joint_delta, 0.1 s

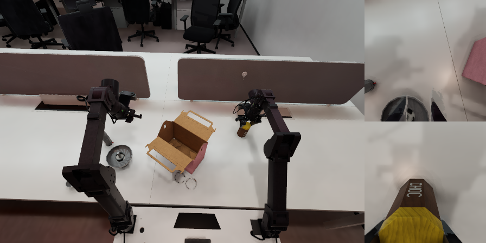R joints 0 137 140 -85 -1 -12, 487 -291 92, 9 2 -100, 22 -98 0, 52. L joints 7 96 109 -77 9 20, 379 322 251, 41 -11 -91, -26 -97 0, 24. Camera -100 75 817, 64 0 -77, 2 -100 2

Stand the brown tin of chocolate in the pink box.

R513455500473499492488 L500500500500500500501
